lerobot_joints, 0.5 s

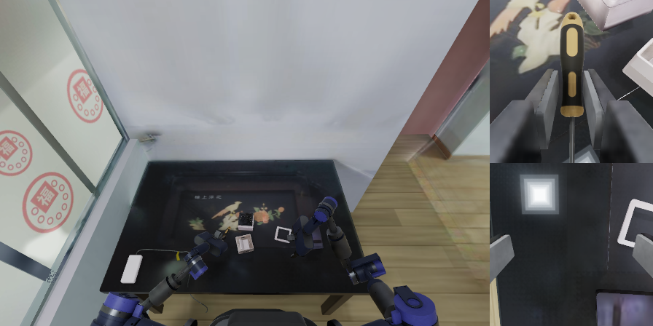R joints 138 -76 -101 -99 48 130 -40, 405 -174 167, 0 26 -96, 100 0 0, 90. L joints 77 81 -57 -107 1 68 -24, 512 187 54, 62 -36 -70, -50 -87 0, 18. Camera -83 25 1316, 67 3 -74, 1 -100 -3
{"right_j1.pos": 137.8, "right_j2.pos": -75.9, "right_j3.pos": -101.4, "right_j4.pos": -98.8, "right_j5.pos": 48.0, "right_j6.pos": 129.7, "right_j7.pos": -39.9, "right_grip.pos": 100, "left_j1.pos": 77.4, "left_j2.pos": 81.1, "left_j3.pos": -56.8, "left_j4.pos": -107.0, "left_j5.pos": 1.2, "left_j6.pos": 68.2, "left_j7.pos": -23.9, "left_grip.pos": 20}

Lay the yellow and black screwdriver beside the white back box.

{"right_j1.pos": 137.8, "right_j2.pos": -75.9, "right_j3.pos": -101.4, "right_j4.pos": -98.8, "right_j5.pos": 48.0, "right_j6.pos": 129.7, "right_j7.pos": -39.9, "right_grip.pos": 100, "left_j1.pos": 78.0, "left_j2.pos": 81.0, "left_j3.pos": -56.8, "left_j4.pos": -105.7, "left_j5.pos": 1.4, "left_j6.pos": 66.6, "left_j7.pos": -23.7, "left_grip.pos": 0}
